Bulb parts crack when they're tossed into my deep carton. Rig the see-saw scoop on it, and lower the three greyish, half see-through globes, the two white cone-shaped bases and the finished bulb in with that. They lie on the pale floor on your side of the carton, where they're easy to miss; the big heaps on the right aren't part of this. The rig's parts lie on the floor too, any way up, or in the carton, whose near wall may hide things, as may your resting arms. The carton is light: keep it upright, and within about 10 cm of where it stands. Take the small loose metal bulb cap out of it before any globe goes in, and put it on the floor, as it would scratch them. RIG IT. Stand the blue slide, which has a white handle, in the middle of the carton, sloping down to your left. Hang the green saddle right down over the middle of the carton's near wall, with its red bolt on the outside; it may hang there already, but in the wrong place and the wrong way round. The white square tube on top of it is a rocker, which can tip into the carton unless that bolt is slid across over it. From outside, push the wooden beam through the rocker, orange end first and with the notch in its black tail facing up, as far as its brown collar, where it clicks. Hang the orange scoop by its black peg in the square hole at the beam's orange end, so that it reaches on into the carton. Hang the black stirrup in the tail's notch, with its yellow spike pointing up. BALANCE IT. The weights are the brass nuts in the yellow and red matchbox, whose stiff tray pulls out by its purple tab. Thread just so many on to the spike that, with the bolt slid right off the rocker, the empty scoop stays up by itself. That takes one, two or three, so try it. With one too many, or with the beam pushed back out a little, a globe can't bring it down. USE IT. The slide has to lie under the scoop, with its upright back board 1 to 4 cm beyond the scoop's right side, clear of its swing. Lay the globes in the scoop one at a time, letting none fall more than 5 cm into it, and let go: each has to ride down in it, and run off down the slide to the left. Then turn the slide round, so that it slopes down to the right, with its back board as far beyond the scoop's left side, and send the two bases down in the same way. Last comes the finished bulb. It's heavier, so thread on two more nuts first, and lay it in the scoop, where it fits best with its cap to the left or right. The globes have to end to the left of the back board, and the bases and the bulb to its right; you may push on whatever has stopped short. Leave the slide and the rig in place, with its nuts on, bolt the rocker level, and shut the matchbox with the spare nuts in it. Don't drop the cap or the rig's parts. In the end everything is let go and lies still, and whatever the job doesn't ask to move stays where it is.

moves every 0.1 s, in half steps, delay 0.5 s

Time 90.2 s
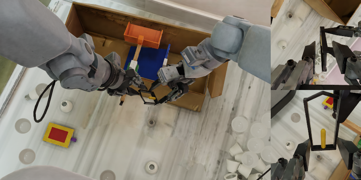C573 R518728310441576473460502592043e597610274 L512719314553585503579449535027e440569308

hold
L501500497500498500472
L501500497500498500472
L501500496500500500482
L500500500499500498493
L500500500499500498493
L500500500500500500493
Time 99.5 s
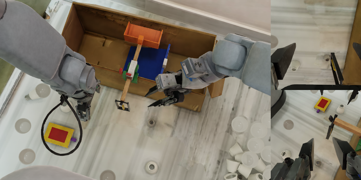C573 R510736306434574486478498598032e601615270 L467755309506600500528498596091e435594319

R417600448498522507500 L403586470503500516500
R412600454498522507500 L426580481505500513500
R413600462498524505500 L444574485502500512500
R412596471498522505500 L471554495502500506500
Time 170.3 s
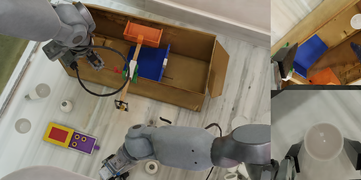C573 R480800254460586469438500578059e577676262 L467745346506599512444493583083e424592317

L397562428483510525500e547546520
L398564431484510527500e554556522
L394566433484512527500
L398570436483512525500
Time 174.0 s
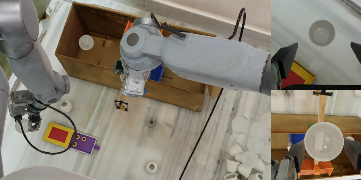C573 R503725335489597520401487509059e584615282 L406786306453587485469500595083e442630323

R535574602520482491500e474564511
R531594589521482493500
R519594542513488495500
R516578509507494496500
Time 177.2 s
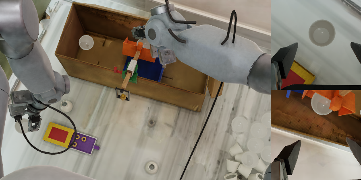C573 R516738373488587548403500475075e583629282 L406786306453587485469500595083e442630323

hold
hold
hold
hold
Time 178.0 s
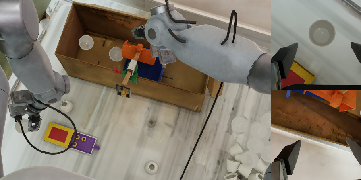C573 R516738373488587548403501475075e583629282 L406786306453587485469500595083e442630323

hold
hold
hold
hold
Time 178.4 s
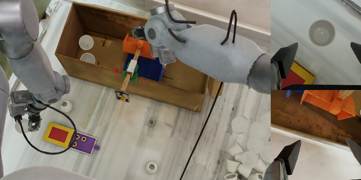C573 R516738373488587548403501475075e583629282 L406786306453587485469500595083e442630323

hold
hold
hold
hold
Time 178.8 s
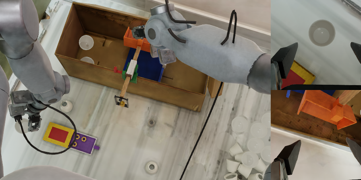C573 R516738373488587548403501475075e583629282 L406786306453587485469500595083e442630323

hold
hold
hold
hold
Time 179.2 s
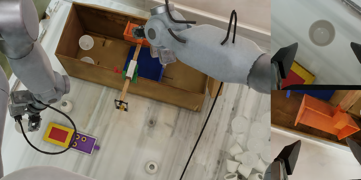C573 R516738373488587548403501475075e583629282 L406786306453587485469500595083e442630323

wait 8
L493514498
L485526494
L482536491
L480538492
L478538493
L477538493
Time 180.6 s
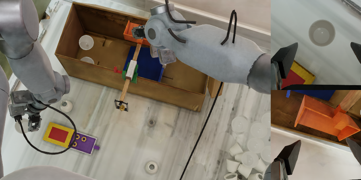C573 R516738373488587548403501475075e583629282 L405786306452587485469499595083e441631323

L479536495
L481532494
L489518498
L495506498
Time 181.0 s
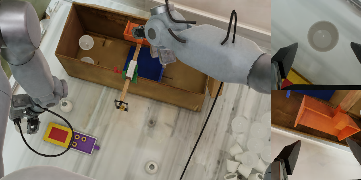C573 R516738373488587548403501475075e583629282 L402794304452587485469500595083e441638321

hold
hold
hold
L500500500499500498470
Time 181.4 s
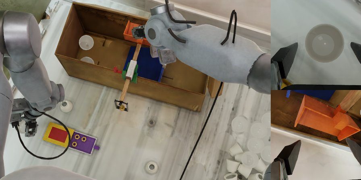C573 R516738373488587548403501475075e583629282 L398799303452587484469500595083e440643320

L500500500500500500470
L498500501500500500479
L501500502500500500494
L500500500500500500494
L500500500500500500494
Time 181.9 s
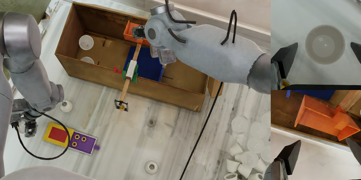C573 R516738373488587548403501475075e583629282 L398800303453587485469500595075e440644320

L500500500500500500504
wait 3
R514496491497496499500 L500474500
R526494485496492499500 L500450500501498497500
R560488467490484497500 L520416516509490490500
R586484447486478496500 L539394527514484487500
R603478443485476494500 L567396542518480483500
R602478440485474494500e545418465 L583408550518480483500e456388494
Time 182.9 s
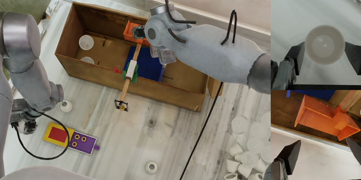C573 R516737372488587547403500474075e585627281 L398798303453587484469500595059e438639320

R601478438484474495500e530408471 L592418559517482481500e460404488
R610478439485474493500 L599424561517480481500
R613478440485476493500 L599430565518480483500
R607480436484476495500e505422477 L599432565519482483500
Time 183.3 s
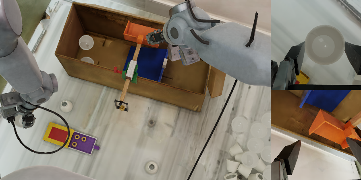C573 R531734363483591537408500460075e594619276 L405780309461591488459494591059e433621322

R604480439484476495500e488418485 L599434567519482481500
R616478443486476490500 L603436566517482481500
R596482452487480494500 L603440570518482483500e509456489
R577484459488484496500e489464493 L604442570519484483500e514462491
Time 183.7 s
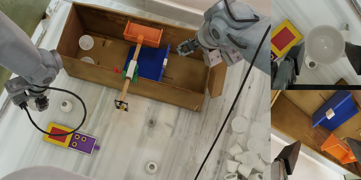C573 R551730350480595523419497442075e600604270 L424765321474596495445489583059e427603320

R550490474493490498500e484470501 L605444572519484483500
R539494484497494497500 L604446570518482483500
R520498491 L606448574519482483500
R508500497 L606450575519482483500
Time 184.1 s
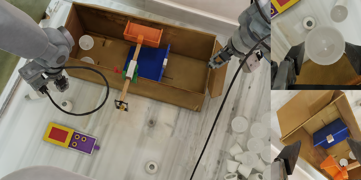C573 R570726338480598508430492429075e600592266 L445752334486599504432487572059e425593318

L608454573518482483500
L608456575519482483500
L610464574519482483500
L609470570518482483500
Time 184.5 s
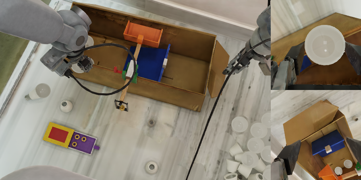C573 R577724334481598504434490425075e599588265 L466742348497599516421487560059e428589317

Re491494505 L612480574518482483500
Re489492506 L612490574518482483500
L601528560518482483500
L587562550518480483500
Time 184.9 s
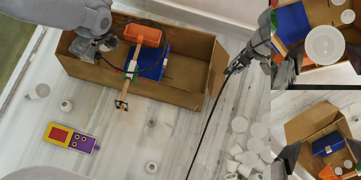C573 R578724334481598504434490425075e599588265 L488733363505595529412490547059e435589318

L544578517509486490500e525592517
L511568496505494496500e499574511
L497552491
L496540489
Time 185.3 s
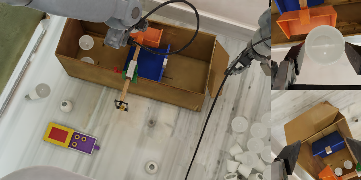C573 R578724334481598504434490425075e598588266 L510731378512589544406497534059e444597320

L501520496
L501508497
Le494506500
Le492506501
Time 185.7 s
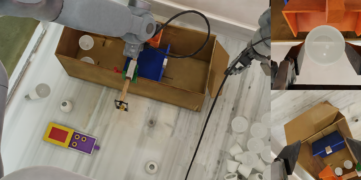C573 R578724334481598504434490426075e598588266 L516745379513586549404499527059e449610323

hold
hold
L498500501500500500516
L498500501500500500516
